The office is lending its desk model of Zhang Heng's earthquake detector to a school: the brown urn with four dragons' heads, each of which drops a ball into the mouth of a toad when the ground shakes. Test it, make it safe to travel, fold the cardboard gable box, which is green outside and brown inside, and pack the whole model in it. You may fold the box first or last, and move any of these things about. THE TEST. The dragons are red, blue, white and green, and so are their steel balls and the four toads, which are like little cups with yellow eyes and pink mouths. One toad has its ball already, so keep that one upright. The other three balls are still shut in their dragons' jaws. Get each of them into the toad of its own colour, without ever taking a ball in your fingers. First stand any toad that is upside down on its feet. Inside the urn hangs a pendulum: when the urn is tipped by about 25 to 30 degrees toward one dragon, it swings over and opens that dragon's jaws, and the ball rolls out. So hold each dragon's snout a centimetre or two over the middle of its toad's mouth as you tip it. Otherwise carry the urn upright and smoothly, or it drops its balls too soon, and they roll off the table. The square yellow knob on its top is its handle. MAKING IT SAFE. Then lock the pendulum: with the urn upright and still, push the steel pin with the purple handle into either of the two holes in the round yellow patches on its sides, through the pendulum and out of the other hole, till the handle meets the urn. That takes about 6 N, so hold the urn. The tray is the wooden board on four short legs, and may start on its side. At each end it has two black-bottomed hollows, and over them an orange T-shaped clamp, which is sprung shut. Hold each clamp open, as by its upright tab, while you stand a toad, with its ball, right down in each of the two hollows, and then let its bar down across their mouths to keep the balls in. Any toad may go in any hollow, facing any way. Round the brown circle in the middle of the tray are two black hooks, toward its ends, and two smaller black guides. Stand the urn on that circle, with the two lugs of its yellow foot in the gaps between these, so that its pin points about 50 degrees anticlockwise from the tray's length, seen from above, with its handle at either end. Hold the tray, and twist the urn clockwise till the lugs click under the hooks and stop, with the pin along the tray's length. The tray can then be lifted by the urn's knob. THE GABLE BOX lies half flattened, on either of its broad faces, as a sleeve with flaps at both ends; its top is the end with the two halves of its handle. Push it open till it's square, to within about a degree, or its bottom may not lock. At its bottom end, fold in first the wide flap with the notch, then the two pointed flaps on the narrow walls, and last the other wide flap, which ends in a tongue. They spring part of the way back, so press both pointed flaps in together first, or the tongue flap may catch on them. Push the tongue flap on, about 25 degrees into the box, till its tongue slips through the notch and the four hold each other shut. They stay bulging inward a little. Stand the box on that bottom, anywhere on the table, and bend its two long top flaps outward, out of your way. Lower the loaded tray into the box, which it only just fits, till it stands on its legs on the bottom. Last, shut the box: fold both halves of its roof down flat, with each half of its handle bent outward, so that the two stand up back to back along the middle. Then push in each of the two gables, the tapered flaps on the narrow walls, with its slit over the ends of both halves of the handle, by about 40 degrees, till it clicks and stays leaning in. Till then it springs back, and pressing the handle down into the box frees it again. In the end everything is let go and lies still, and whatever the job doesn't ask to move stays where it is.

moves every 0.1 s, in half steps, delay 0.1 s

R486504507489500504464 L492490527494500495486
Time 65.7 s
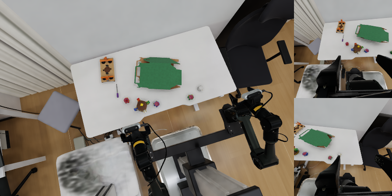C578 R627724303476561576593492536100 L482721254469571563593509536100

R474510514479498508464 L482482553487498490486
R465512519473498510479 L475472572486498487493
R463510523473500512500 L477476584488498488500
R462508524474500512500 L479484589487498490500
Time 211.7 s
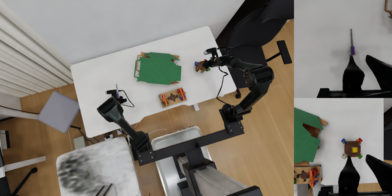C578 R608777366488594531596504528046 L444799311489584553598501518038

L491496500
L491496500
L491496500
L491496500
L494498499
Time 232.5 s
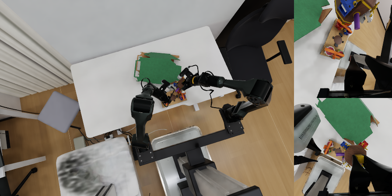C578 R563765327472594520569505572019 L536773304554583490561453437033

L467510463523526537500
L464510464523526535500
L464510464526528534500
L463510465527528532500
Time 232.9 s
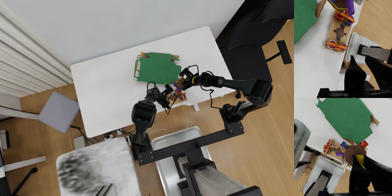C578 R563765327472594520569505572019 L532773297536593495558474423033

L463508465529528529500
L461508465529530527500
L459508464531530523500
L459508466533532520500
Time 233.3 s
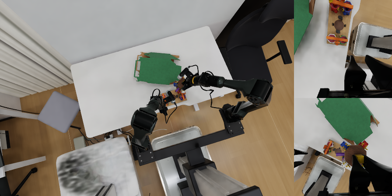C578 R563765327472594520569505572019 L527773290521598505547494412033

L454512461533532515500
L451516458534534513500
L456536482530524507500
L474530499517516497500
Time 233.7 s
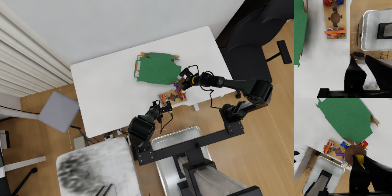C578 R563765327472594520569505572019 L520775282514597519530514406033

L480540519512508488500
L493546539506502477500
L509552553503500464500
L519538544502500468500
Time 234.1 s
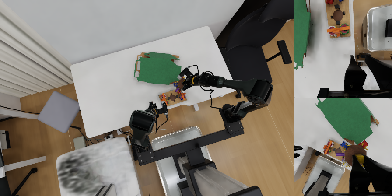C578 R563765327472594520569505572019 L516782286520594526527520406033

L525530551502498463500
L523530550501496461500
L518524537500498467500
L519522531497500468500
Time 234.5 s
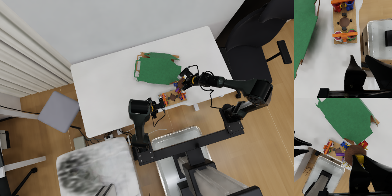C578 R563765327472594520569505572019 L517787294537588528533516407033

L518520528497500468500
L518520528495500467500
L514514517496500476500
L514512513497502479500
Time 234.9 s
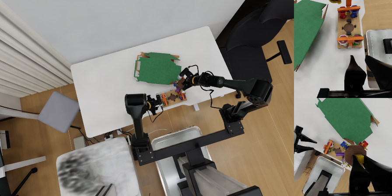C578 R563765327473594520569505572019 L518790300550582529536510407033

L513512510496502480500
L513512510497502479500
L511510509498502481500
L511510509498504481500
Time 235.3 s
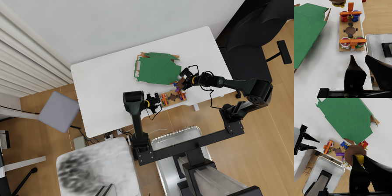C578 R563765327473594520569505572019 L519792303558577528536506407033

L511510509498502481500
L509508504496502485500
L507506499496502489500
L506504496497502492500
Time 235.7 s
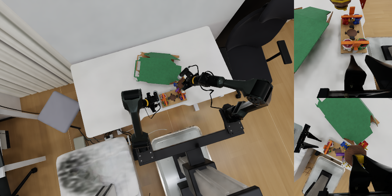C578 R563765327473594520569505572019 L520793305563572528536504407033

L504504495496502494500
L505504494496500494500
L505502494
L504502495
